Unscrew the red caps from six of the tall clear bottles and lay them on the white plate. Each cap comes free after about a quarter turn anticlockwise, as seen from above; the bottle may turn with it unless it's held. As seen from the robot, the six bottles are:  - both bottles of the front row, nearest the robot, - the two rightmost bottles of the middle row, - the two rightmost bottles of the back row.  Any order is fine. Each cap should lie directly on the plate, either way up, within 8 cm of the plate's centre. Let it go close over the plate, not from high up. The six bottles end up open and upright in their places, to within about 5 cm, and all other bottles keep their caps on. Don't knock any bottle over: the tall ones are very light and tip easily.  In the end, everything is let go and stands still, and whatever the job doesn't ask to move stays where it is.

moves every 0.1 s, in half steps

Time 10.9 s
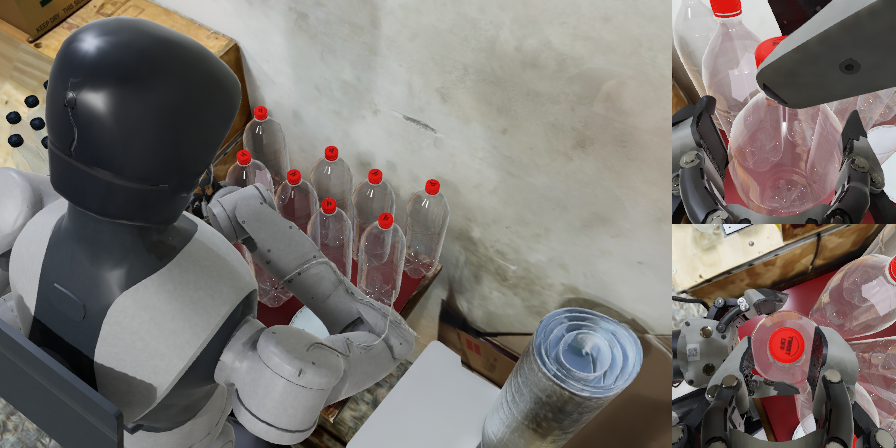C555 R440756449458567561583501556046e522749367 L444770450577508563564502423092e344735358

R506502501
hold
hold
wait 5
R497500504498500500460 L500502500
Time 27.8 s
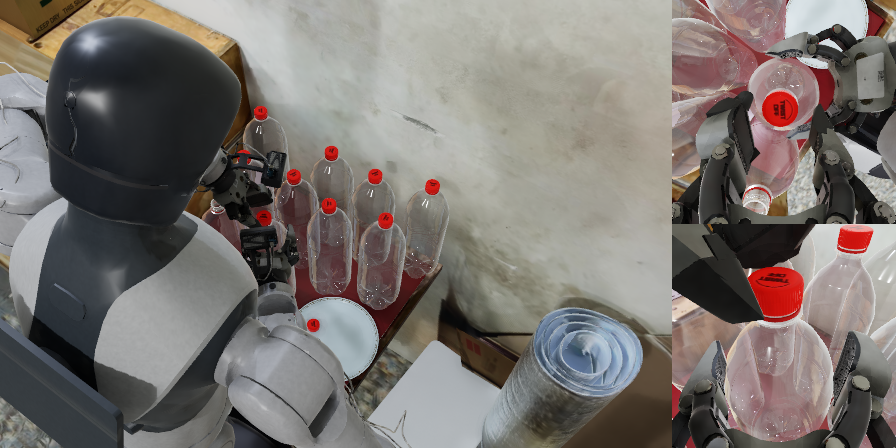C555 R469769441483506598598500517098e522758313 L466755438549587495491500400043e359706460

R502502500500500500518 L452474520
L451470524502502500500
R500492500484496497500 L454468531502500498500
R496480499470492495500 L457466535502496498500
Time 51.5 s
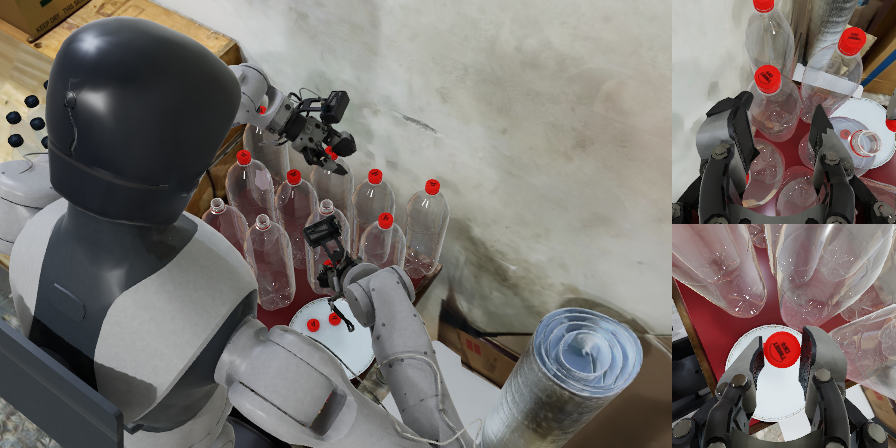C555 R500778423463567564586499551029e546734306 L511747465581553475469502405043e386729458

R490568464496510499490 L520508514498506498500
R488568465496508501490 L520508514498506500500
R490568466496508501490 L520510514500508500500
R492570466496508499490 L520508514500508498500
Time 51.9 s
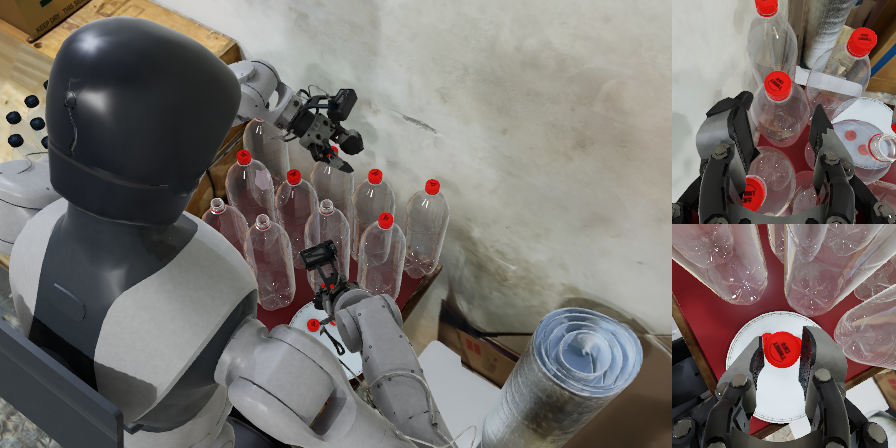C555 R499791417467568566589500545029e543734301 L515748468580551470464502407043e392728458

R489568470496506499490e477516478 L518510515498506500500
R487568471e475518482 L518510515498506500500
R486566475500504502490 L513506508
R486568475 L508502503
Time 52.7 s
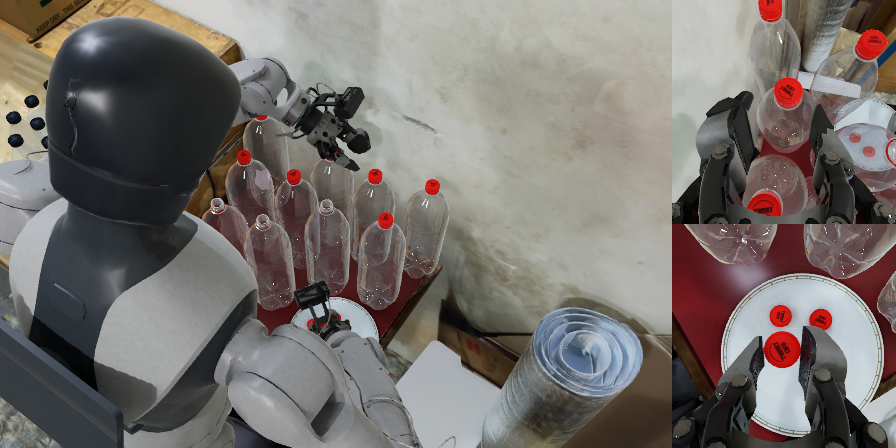C555 R496815409470569566591500541029e536740298 L518749470580550466460501408043e396726459

R493538495
R493544491
R495526493
R496520497
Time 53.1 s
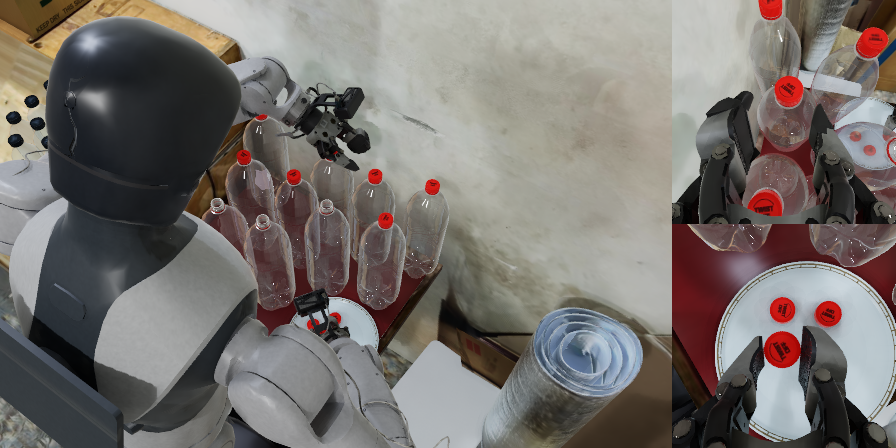C555 R495821408470569566591500541029e534743298 L518750470579551466460501408043e396725459

R496520499
R496522497 Le495486507
R498518500 Le494484509
R498514500
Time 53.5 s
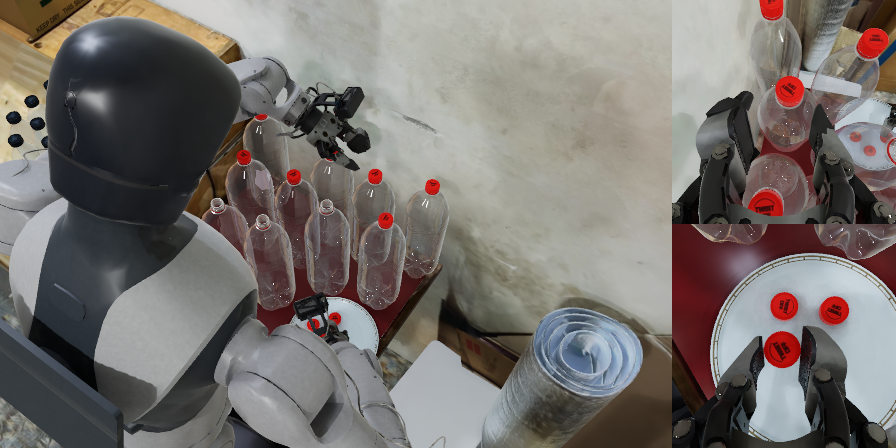C555 R495825408470569566591501541029e533744299 L518750470579551467461501408043e395723460

R498512500
R498512500
R498514500
R498510500
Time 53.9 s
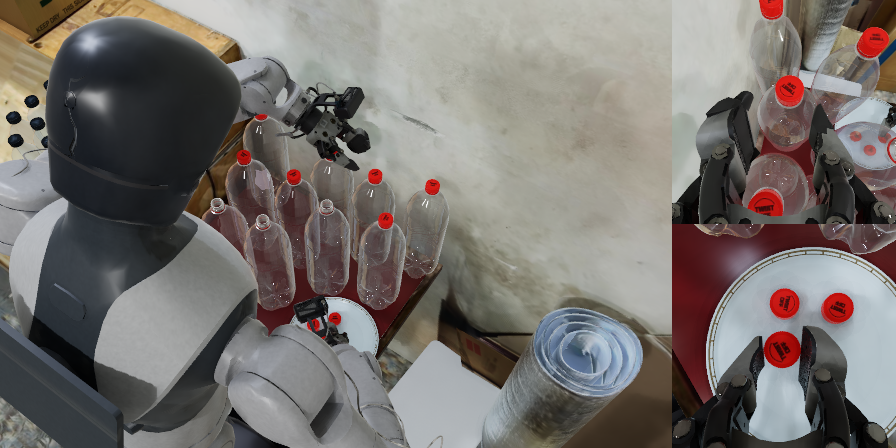C555 R495828408470569566591501541029e532745299 L518750470579551467461501408043e395722460

hold
Le497490506
Le497490506
hold
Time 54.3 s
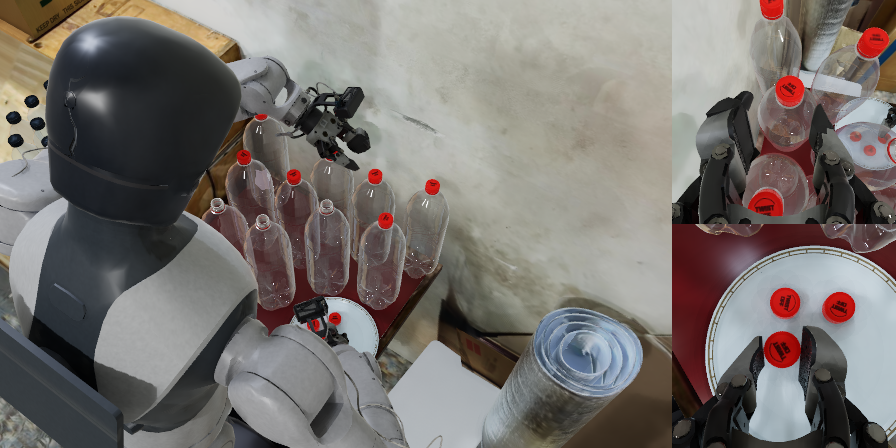C555 R494828408470569566591501541029e532746299 L518750470579551467461501408043e395721461

hold
hold
R500510500 L514510490500508500500
R500522500 L528522480500518500500
R500524500 L535526473500520500500
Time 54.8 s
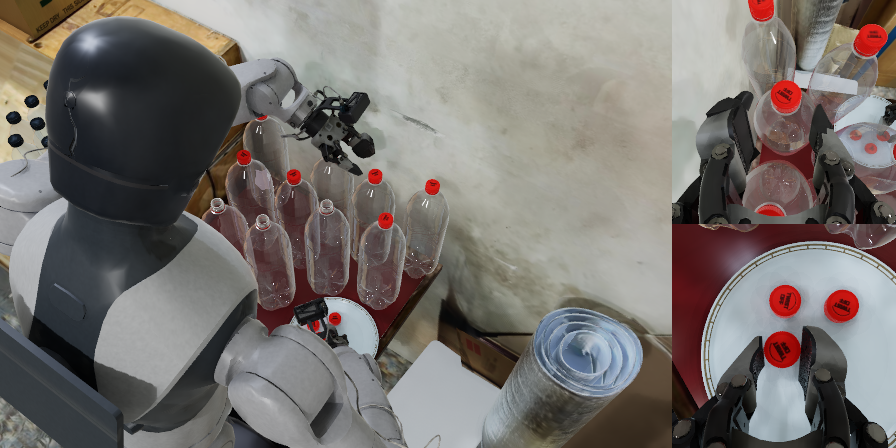C555 R494830408470569566591500541029e531747300 L521752468577551461453501411043e400721460

R500520500 L534522477500518500500
R500508500500502500515 L527518482500514500500
R500502500500502500515 L523514486500510500500e538472500
R500484500500500500513 L512508492e519470505
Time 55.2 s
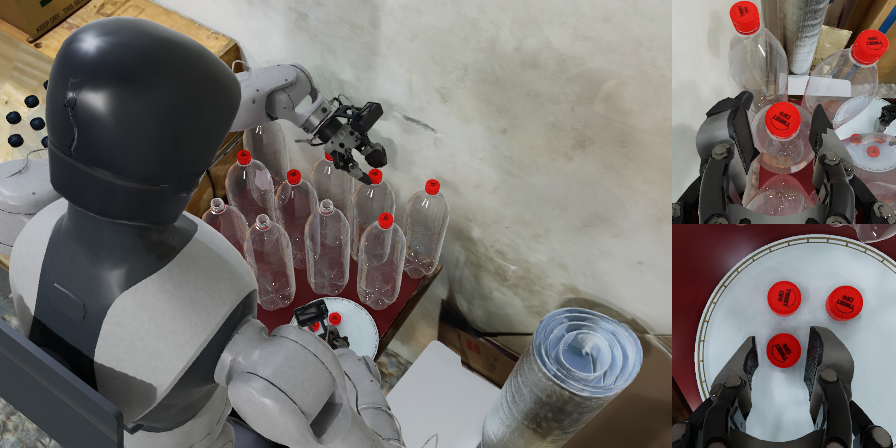C555 R494832408470569566591501541041e531747300 L526755465573550454446501416043e409719459

R500468500 L502506498
R504446501500500500512
R508436499500500500511
R510428500500500498540
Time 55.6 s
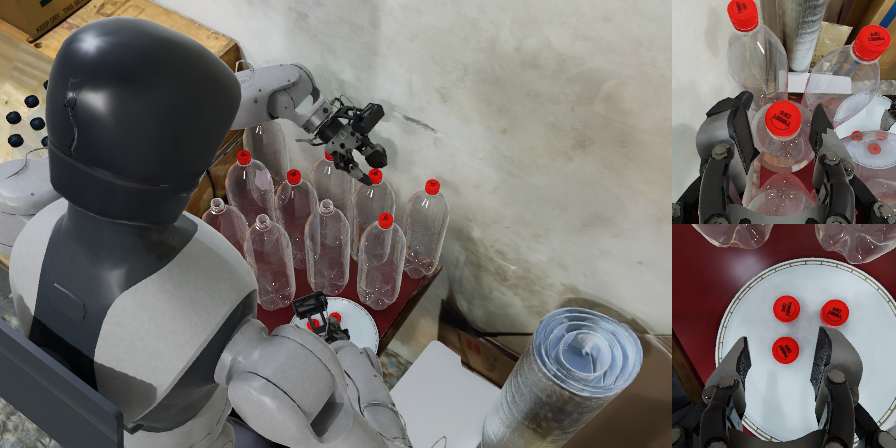C555 R494821408470569566591501541058e534743298 L526756465573551454445502416043e410717460

R512428498500500498540 Le501480506
R510426500502500500531 Le501478508
R514428498500500500512 L495504503
R516428499 L498502502
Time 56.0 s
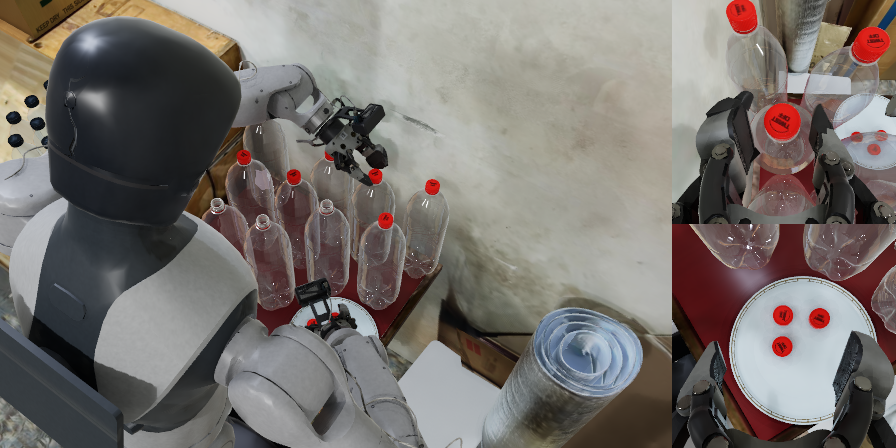C555 R496807408469569566591502541094e539736296 L526756464573551453445501416043e410714460

R518428501e518466487
R519428505e516466489
R519430507 Le501482504
R523430510 Le501480506
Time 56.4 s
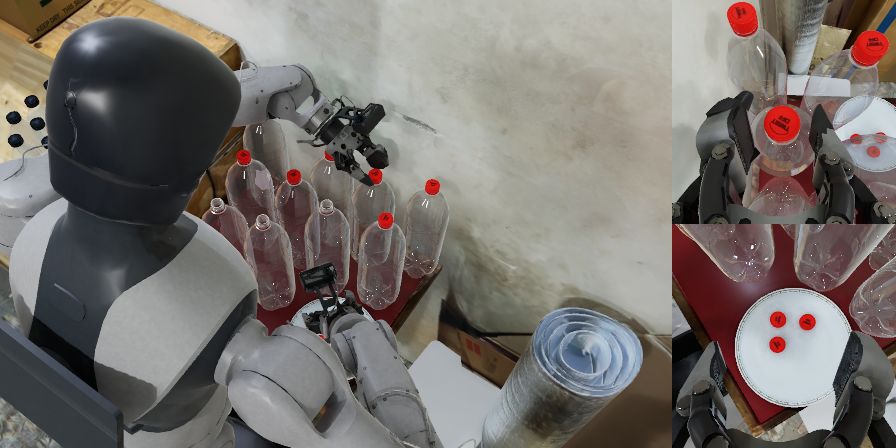C555 R499793409469569566591502541094e542729295 L526756464573550453445501416043e410713461

R528430513 L495504503
R530430517 L498502502
R530432517
R531432521
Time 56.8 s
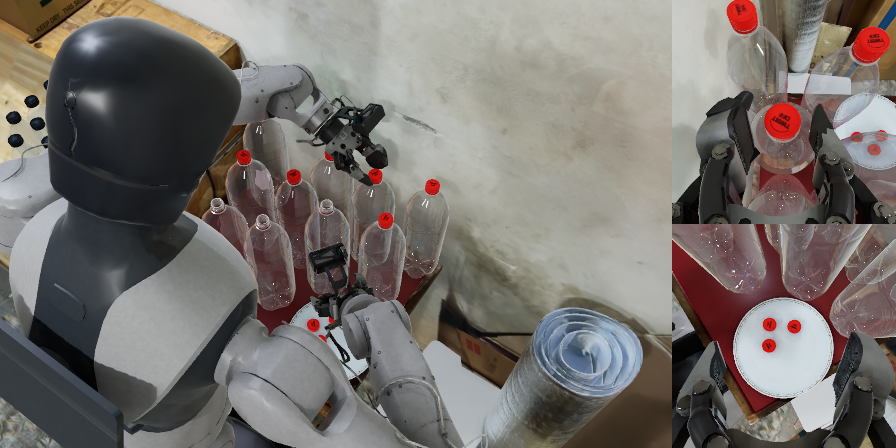C555 R504780411469569566591502541094e546723296 L526756464573551453445501416043e410711461

R533432522505500497500 Le501484504
R532432524 Le503482505
R533436522 L497502504
R534434526
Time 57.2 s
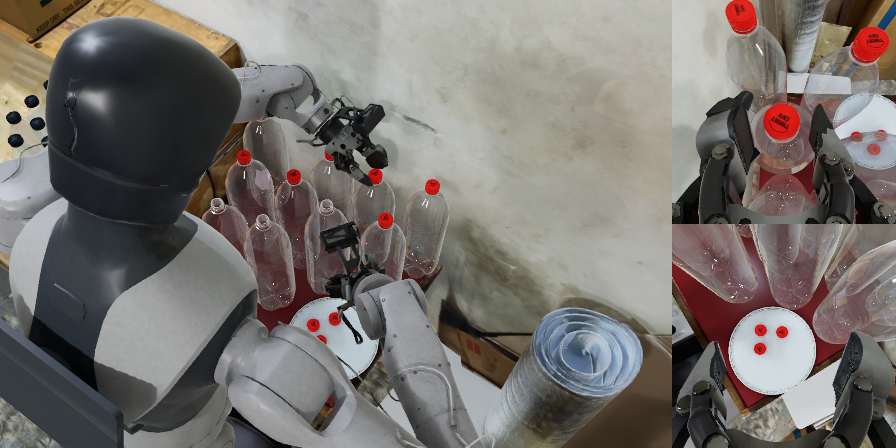C555 R509769415469568566591501541094e549720297 L526756464572551453445502416043e410709462

R536434526e504512515
R535434530e503520521
R533434534
R534436538504500501500 Le504484503
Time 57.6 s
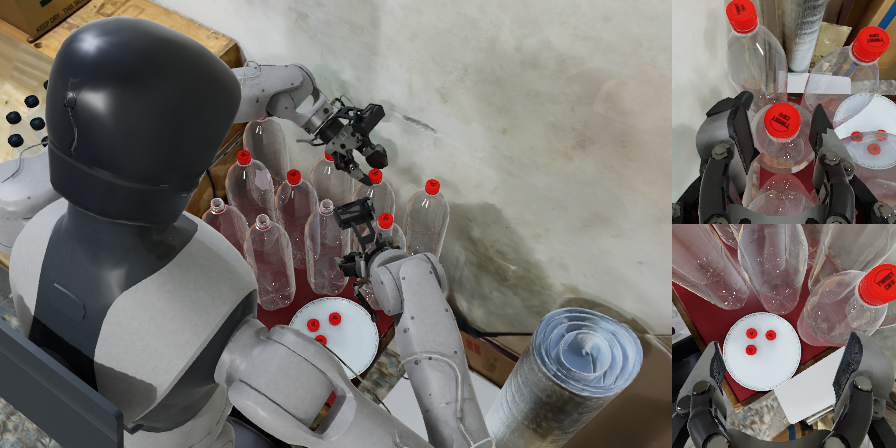C555 R515758420470569566591501541094e550723301 L526756464572551453445502416043e410709462

R534438540506498501500 Le504482503
R533444546506496501500 L498504502
R530450552506494503500
R526458561508492503500
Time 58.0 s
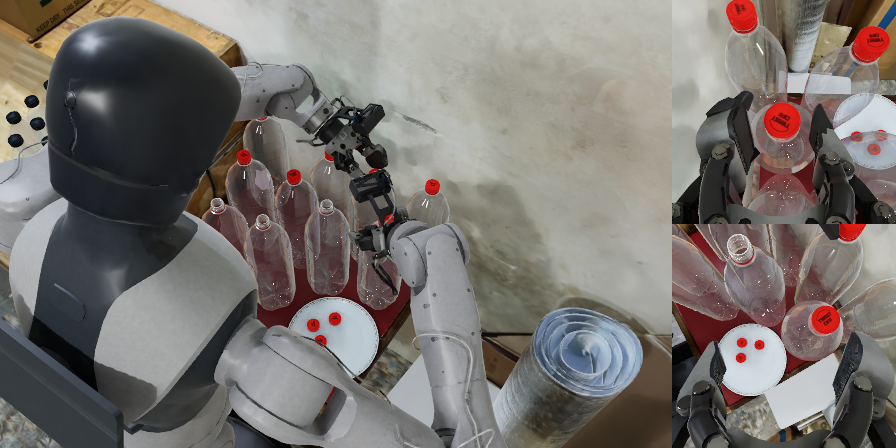C555 R522747429466566567589500545094e551729312 L526756464573551453445501416043e410707462

R524466565508488503500
R517484568509486506500
R512496571509484506500 Le504484503
R506512570507482507500 Le504482503
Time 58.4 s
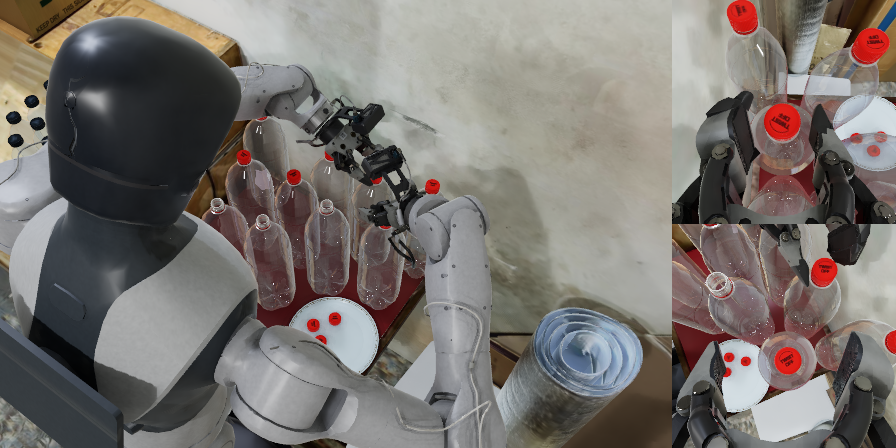C555 R526745442457562566584500555094e550734327 L526756465573550453445501416043e410706462

R504518570507482507500
R503526567507482507500
R499528567507482507500
R497532564507484507500
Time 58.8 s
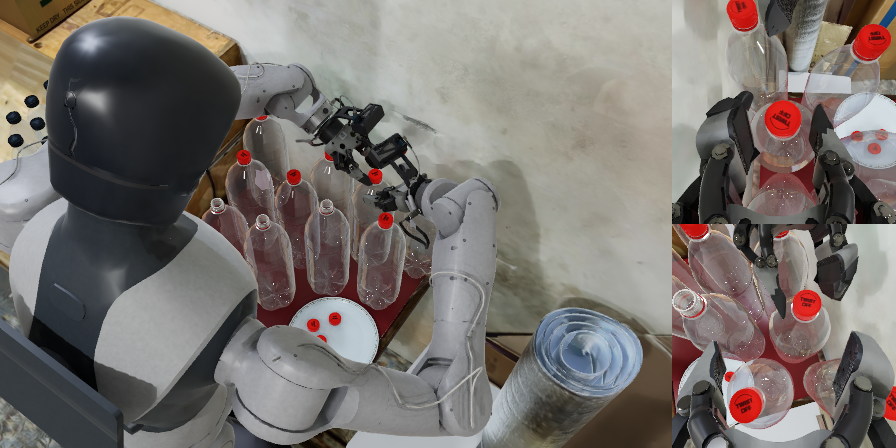C555 R526750455446556562575500566094e548737341 L526756465573551454445502416043e410705463

R497534564507484507500
R495536552505488507500
R493536541503492505500 Le506486501
R489542527 Le506484501
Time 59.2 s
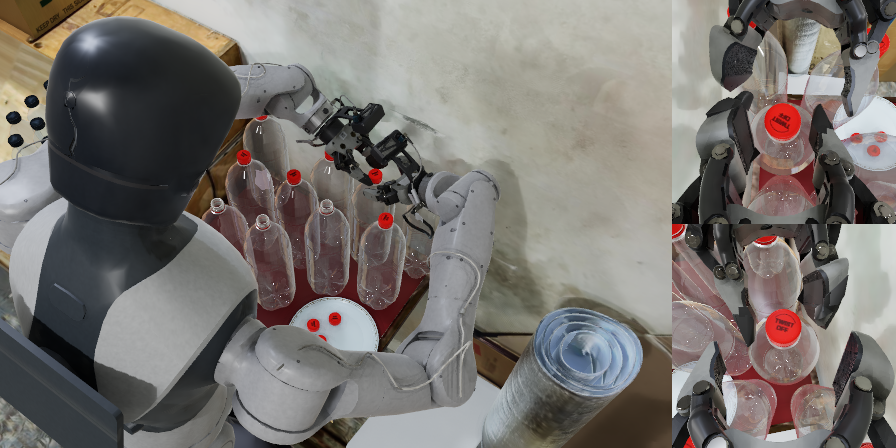C555 R526758465439553560570499572094e544739351 L526756465573550453445501416043e411704463

R487546516e492504513
R486542510e499500504
R496528501
R500520502
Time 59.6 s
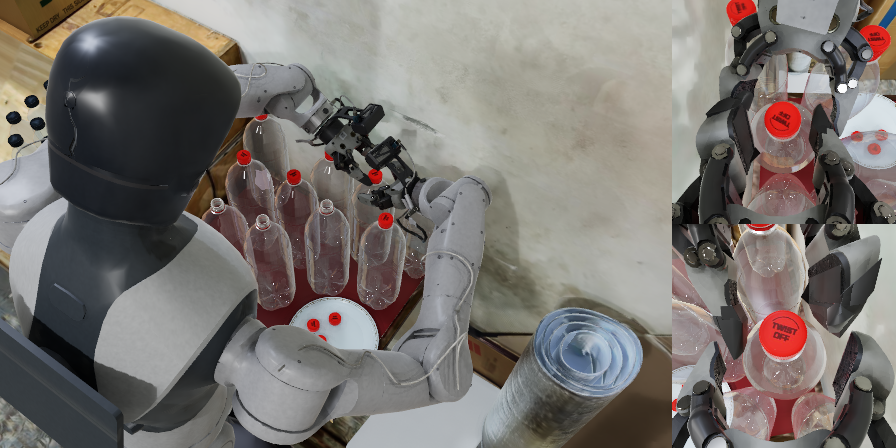C555 R524764467439552559569499572094e543739352 L526756465573551454445502416043e411703463

R499520504
R495524503e506492501
R495518503e510486500 Le506486501
R502518500 Le506484501
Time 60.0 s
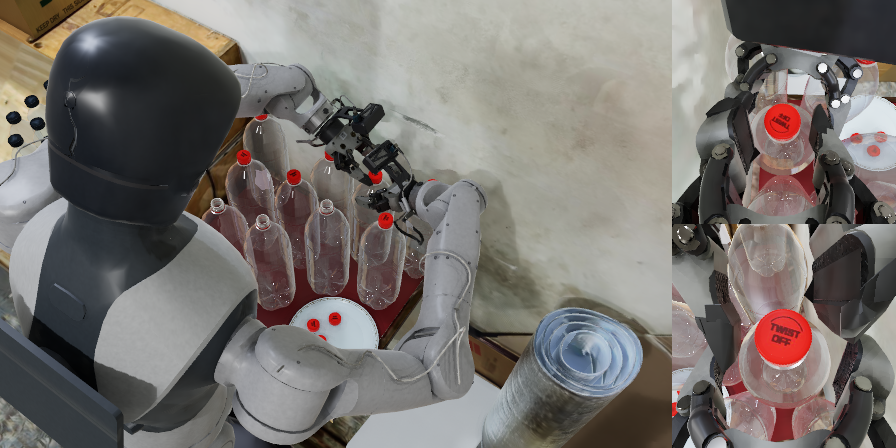C555 R522768467438552559569500572094e543739352 L526756464573550453445501416043e411702463

R502514502
R500512502
R495514503e510486502
R498512502e514482500
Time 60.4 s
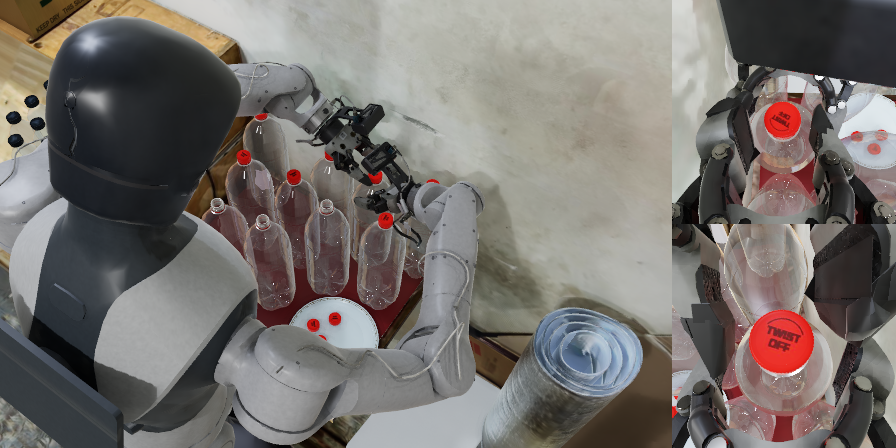C555 R521770468438551560569500572094e544738353 L526756465573551453445501416043e412701463

R505510497
R506502499
hold
hold
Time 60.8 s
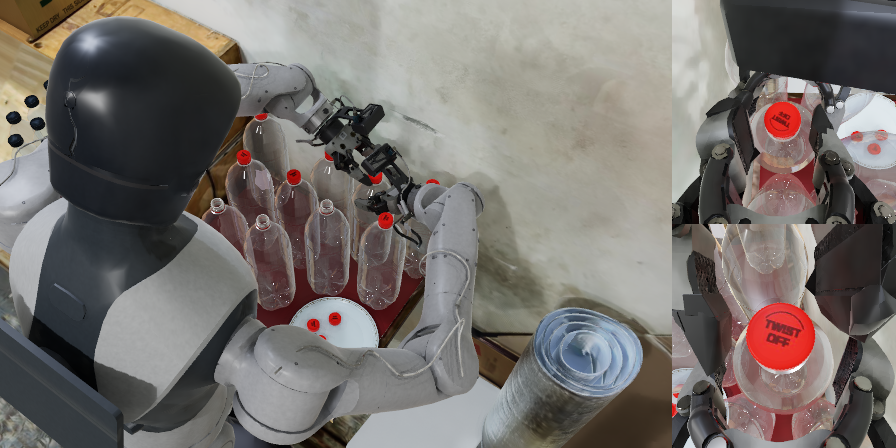C555 R522771468439552559569500572094e545737353 L526756465573551453445501416043e412701463

R502500500500500500471
R502500500500500500471 L500498498
R502500500500500500480 L500498498500500500460
R500500500500500500485e512482500 L500500498500498502460
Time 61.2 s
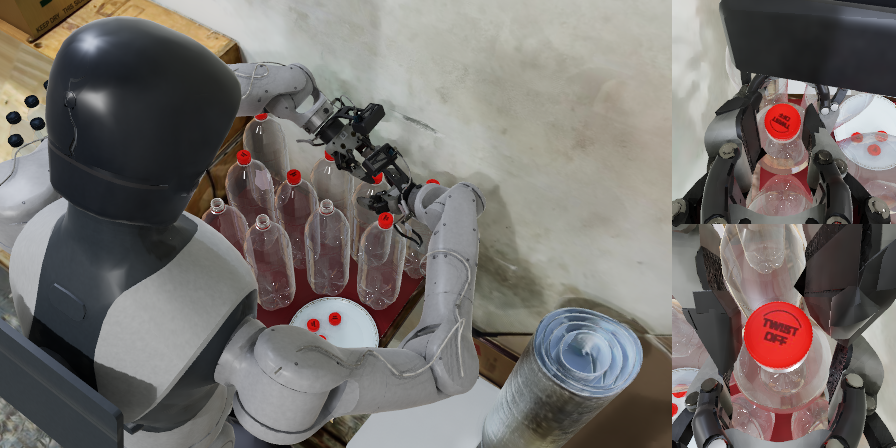C555 R522771468439552559569500572081e545737353 L526756464573550454445502416031e412701463

R500500500500500500485e514478498 L500502500500496502470
R500500498498500500485 L498502498500496500472
L498502500500482500472
L498502502500466500472e448484518
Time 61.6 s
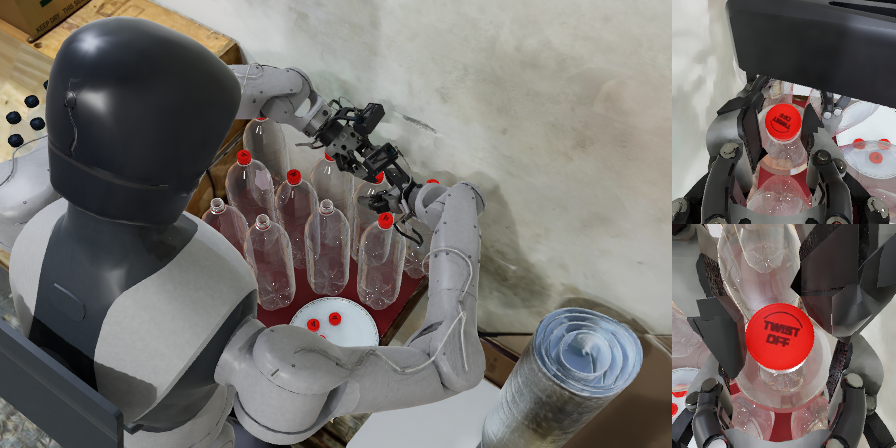C555 R523771468439552560570500571080e547733352 L527756465578550462455502411029e408700464

L494502499500462500490
R496500499e512482500 L492502497500462502490
Re514478500 L492502497500462502490
R499502496 L494502497500462502490
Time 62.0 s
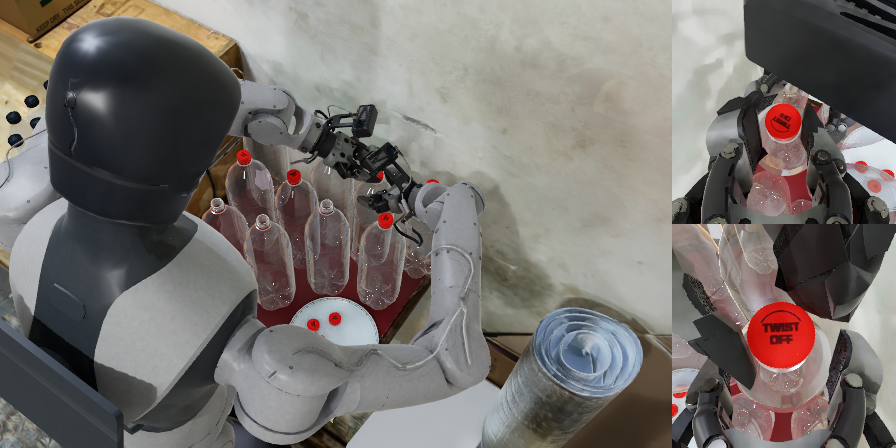C555 R523771469439552560570500572080e548731352 L527756466585551487484502401029e399698466

L494502497498462500490
L494502497498462500490
L496502497498462502490
Re508484501 L496502497500462502490e503528496
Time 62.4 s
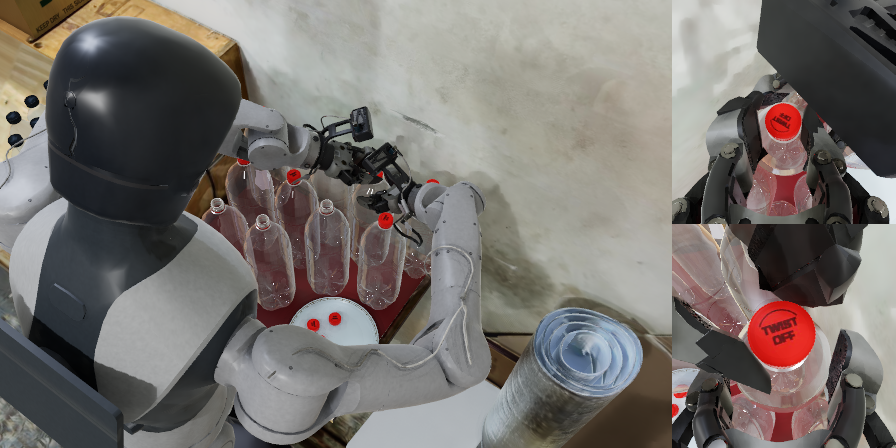C555 R522771468439552560570500572080e549731352 L526755466585551512513502401028e398700466

R502502498e510480500 L496502497500462500490e511534494
R504502499 L499504496498462500490
R504502499 L499504496498462500490
R504502499 L499502496498462500490
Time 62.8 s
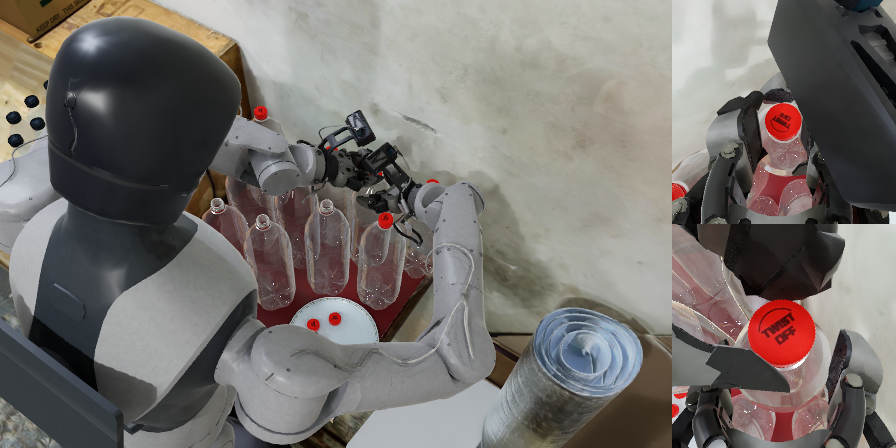C555 R522771468438552559569500572080e550728353 L526755467578551536541502409028e402705465

R504502499 L499504496498460500490
R504502499e508484501 L500504498496466499490
R506502499e508482501 L501504496498478500490
R506502499 L501500496500474500490e506698404
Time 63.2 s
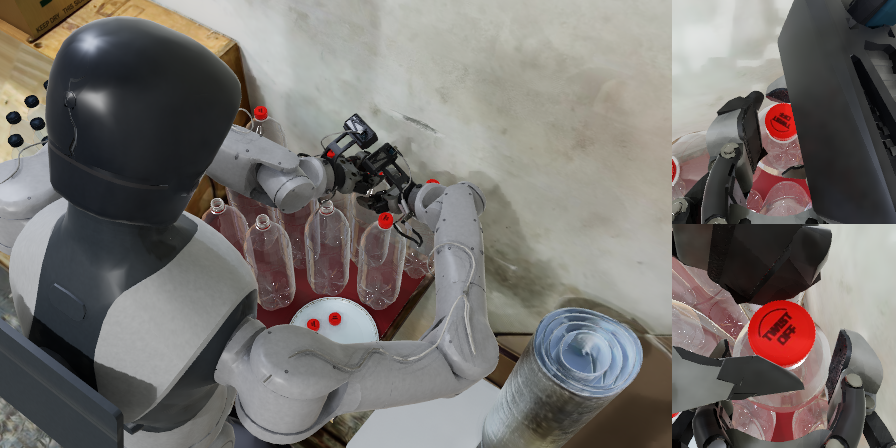C555 R522771468438552559569500572080e551727353 L526755467571551549557501418028e408709462

R504502501 L498496500500460502490e526738360
L489500504496456499490e526722356
R495502503 L480502511492456499490e524680368
R491502503e503488505 L473508514490464500516e517640385
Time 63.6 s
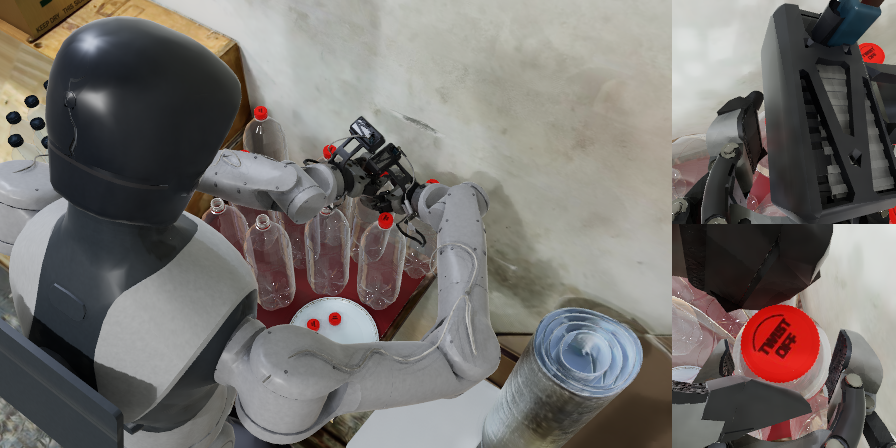C555 R524770468439552560570500571080e551726352 L528753465566548558564504424029e411732451

R491504503e505486505 L473516514489472502516e509600408
R496504499 L480516511492486501514e500562439
R500504498 L491512507494498499500
R502504498500500500516 L481496491498508500500
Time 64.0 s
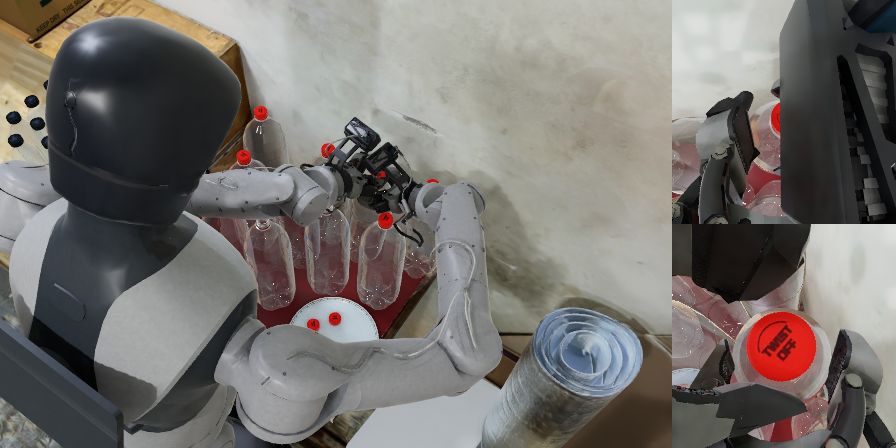C555 R522770468438552559569500572081e552724353 L525755466562551560569501428043e410744440

R502504500500500500516 L468486476500514500500
R502504500500500500513 L455484476500522500500e440534486
Re506484503 L449486477500528500500e428538480
R500480500495504495500e512470498 L441488488496526499500
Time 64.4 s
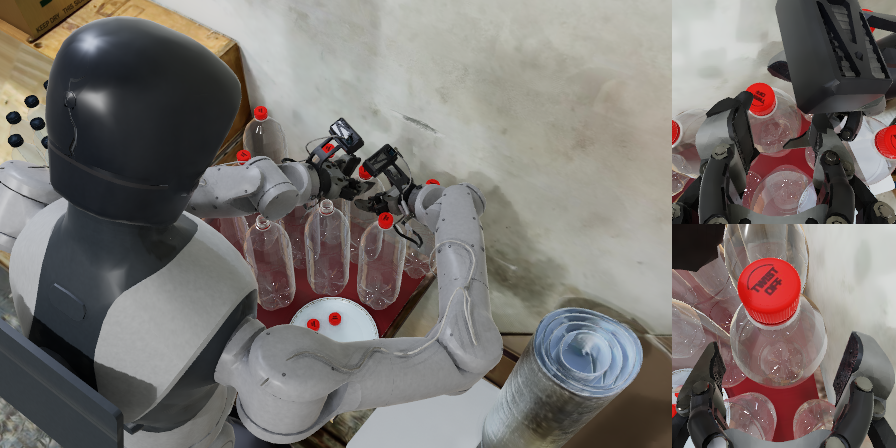C555 R522771468438551559569501572094e552723353 L519752461570551550558502418043e401748439

R504460499490508488500 L442486492498528500500
R502460502497506491500 L464488500500516500500
R498466502497504493483 L465492504500512500500
R502472500493506493483 L466492498500518500500
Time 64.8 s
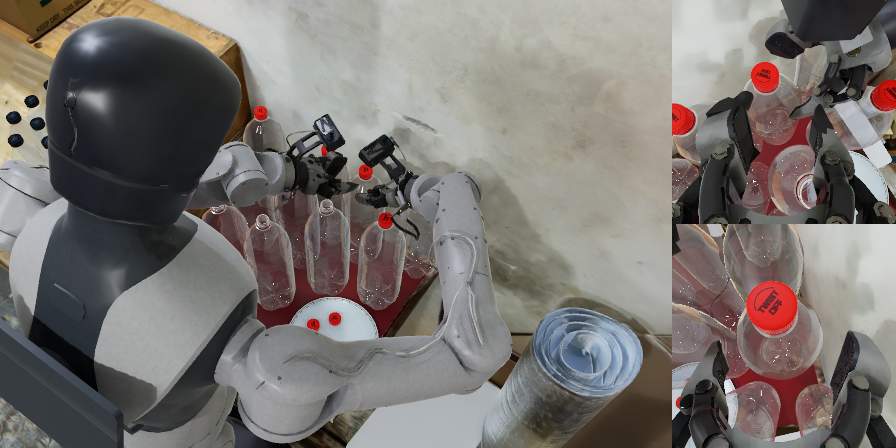C555 R522765467444559558573501568085e554718352 L510750459578551537542501409043e388748441

R499462504495506493488 L463492506502514500500
R500474502 L475494504502510500500
R500478500498502498482 L488498502
R502480500497504495482 L495500503
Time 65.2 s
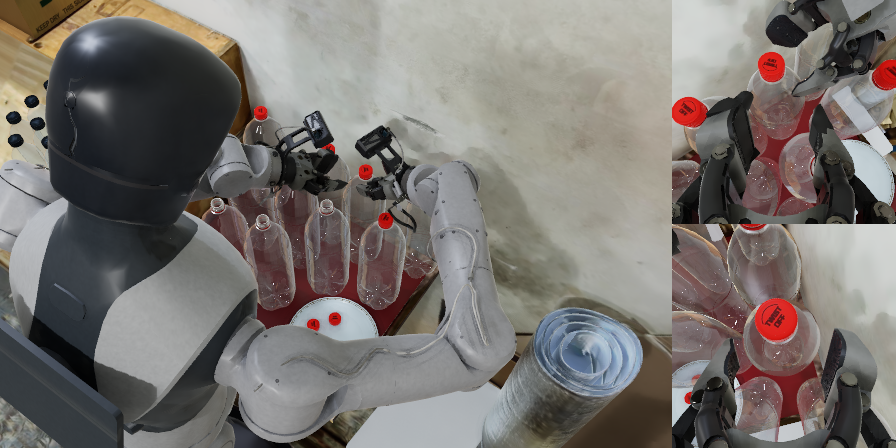C555 R522761467448563558575501566067e555715352 L506749459580551532537501407043e382747442

R502478502497504495488
R498480502
R500484502498502498500
R502484502498504498500
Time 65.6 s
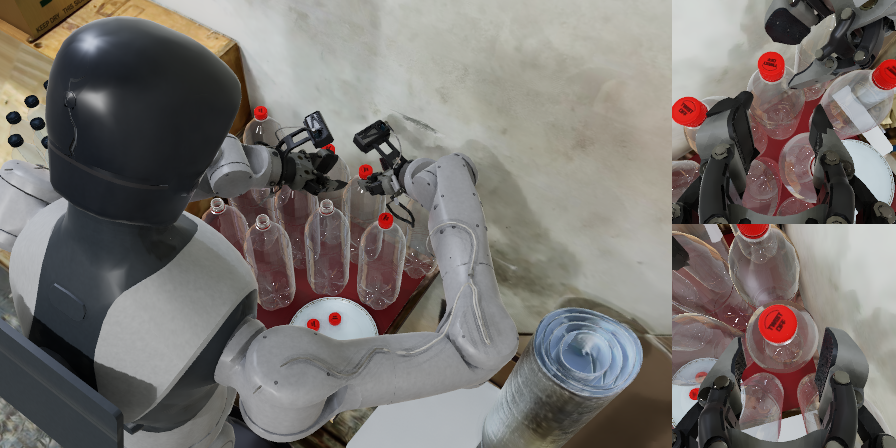C555 R522758467450565557576501565061e556714352 L506749459580551532537501407043e382747442

R502482502498504498500
R500488500
R502492502
R502496502
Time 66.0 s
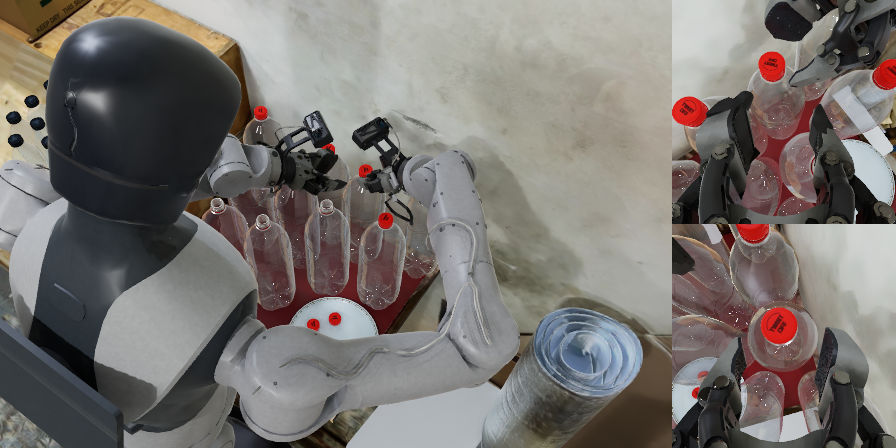C555 R522757467451566557577501564061e556713352 L506749459580551532537502407043e382747442

R502496502
R502496502
R502496502
R502496502
R502496502
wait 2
R493498507500500500485
R486498512500500500485
R479498515500498500490
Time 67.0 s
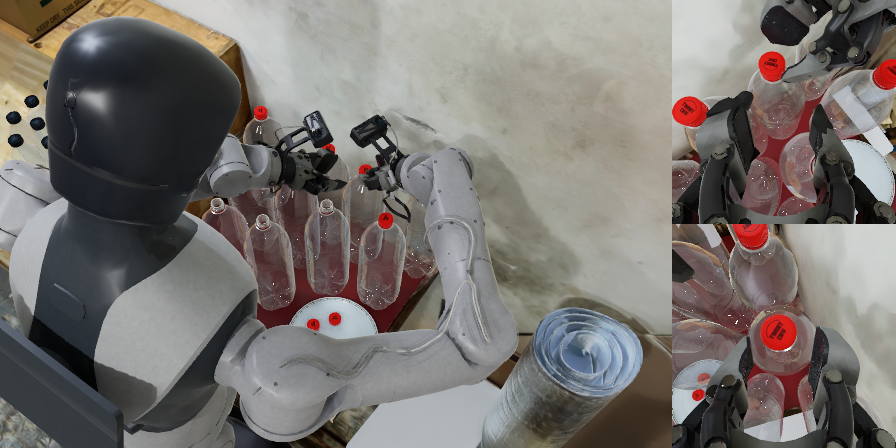C555 R520756469452566557577501564047e555713353 L506749459580551532537502407043e382747442

R479498515
R486500510500498500460
R493502503500496500460
R498502500500490500466
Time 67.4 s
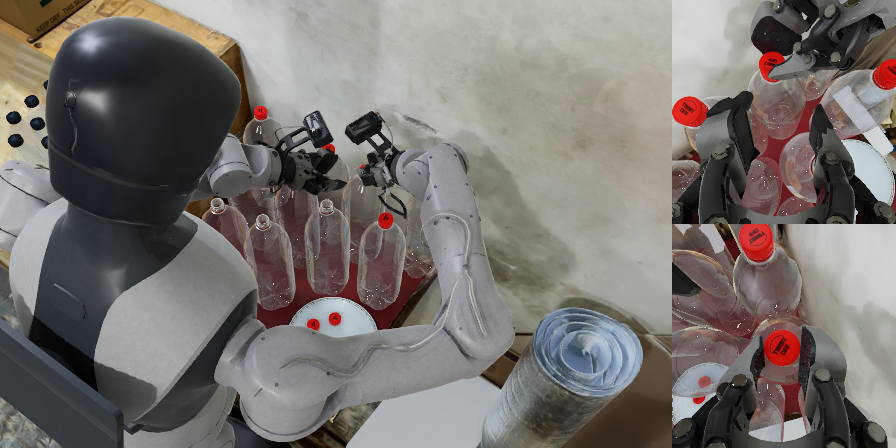C555 R518756470451566557576501565028e555713355 L506749459580551532537502407043e382747442

R498500500500484500472
R500494502500482500472
R500486502500482500472
R500472502500490498490
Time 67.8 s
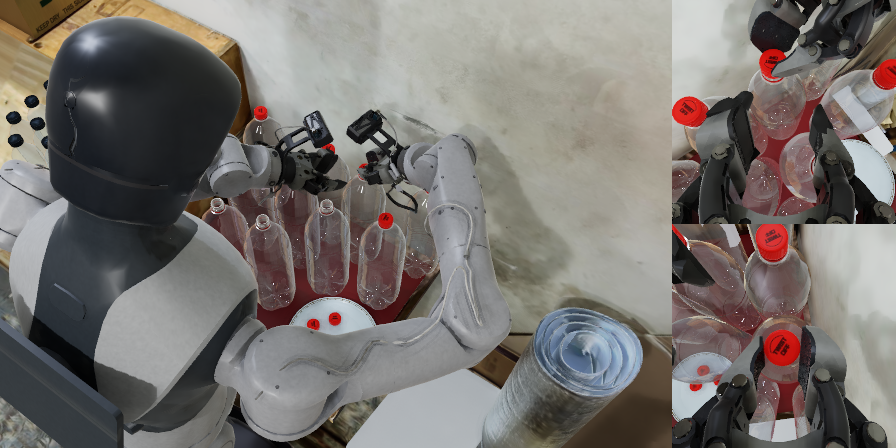C555 R518754470444566549566501575028e554711359 L506749459580551532537502407043e382747442

R499460504
R498472502
R500488502
hold
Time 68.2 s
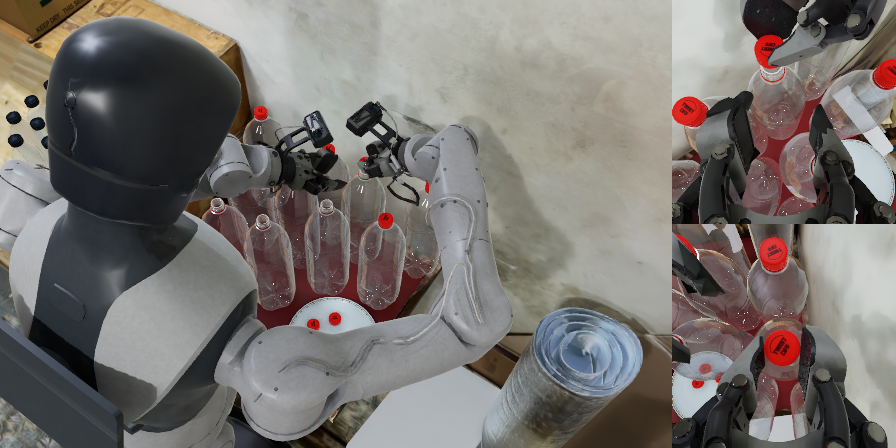C555 R518750470444566549566500575028e554709358 L506749459580551532537502407043e382747442

hold
R511498482
R520494463
R520490443498506500490
R507486434498510500490
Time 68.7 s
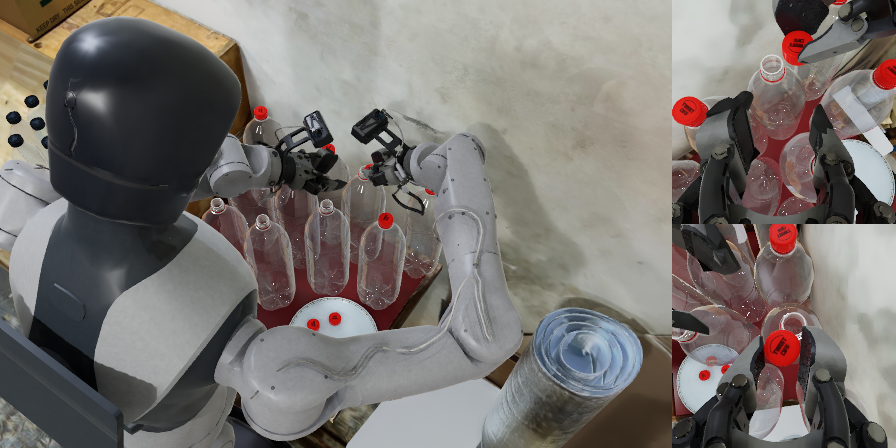C555 R521748464445567550567501574028e556709353 L506749459580551532537502407043e382747442

R492486428500510498490 L507498493497514506500
R484488428500510498490 L514498488496528511500
R476490427498510498490 L515494496498530514500
R473490431498512498490 L515496494497532516500
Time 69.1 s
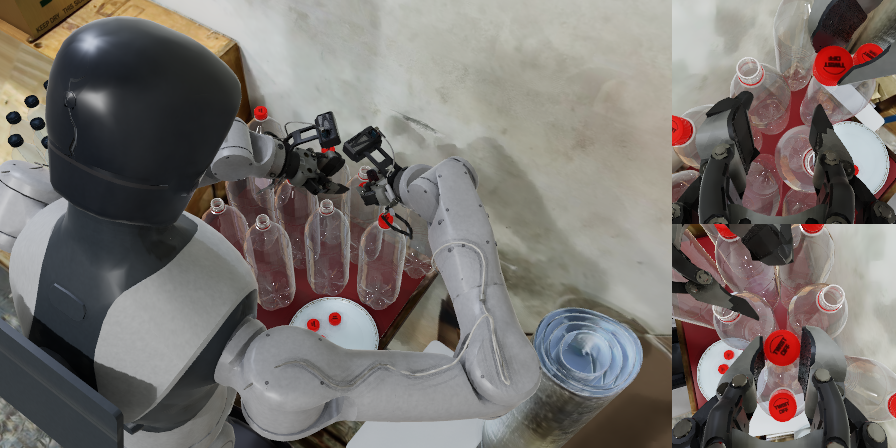C555 R518746450450568554573500568028e560707338 L508749456580557517520501402043e384744445

R471498430498512500490 L517498493497532516500
R471508430498512500490e498510431 L519496493498532514500
R473526434498512500490e495514434 L520498491500532514500
R472540440498512498490 L520500491502532514500
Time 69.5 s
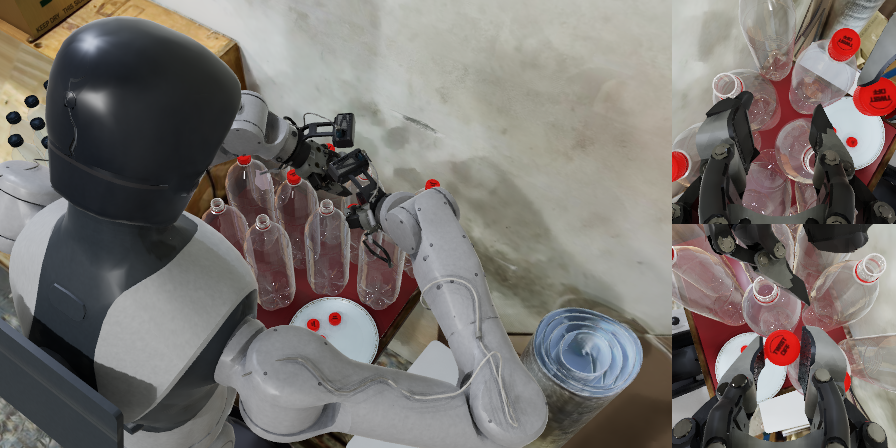C555 R512748436456568558580500560028e560708323 L512749454574567495492501400043e392737451

R476554447498512500490 L520504487502532514500
R478560452498510500490 L520506487501532516500
R483570457496510499490 L518506487504532515500
R484570463498508502490 L520506487506532515500
